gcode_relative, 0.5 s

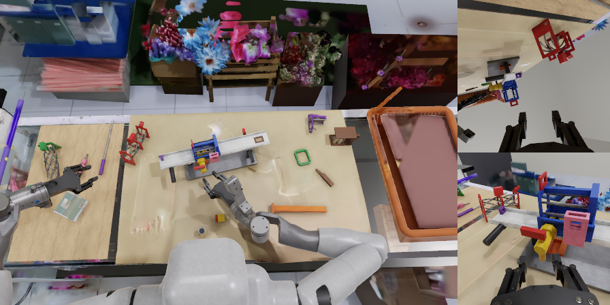R 392 20 106, 76 61 -21, 62 -79 -7, 36. L 391 404 193, 54 -67 -51, 83 51 21, 37. Camera 41 -40 1125, 40 -1 -92, -3 -100 -1

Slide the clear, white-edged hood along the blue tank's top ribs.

T1 G91 G1 X0.0 Y0.0 Z0.0 A0.0 B0.0 C0.0 S35.9
T2 G91 G1 X-89.6 Y129.5 Z-78.6 A-1.2 B11.1 C29.7 S36.6
